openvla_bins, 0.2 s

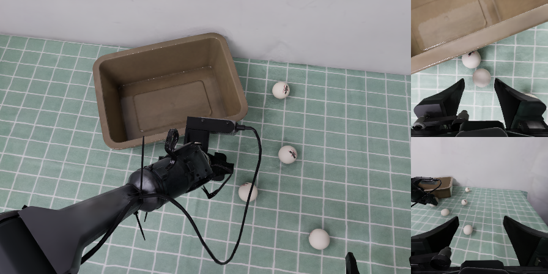R 278 195 546, 2 -69 72, 100 0 -4, 91. L -15 55 748, 4 5 100, 99 9 -4, 61. Camera 753, -1 -38 -93

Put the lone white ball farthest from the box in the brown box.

115 116 133 103 121 116 213 129 129 137 128 128 129 134
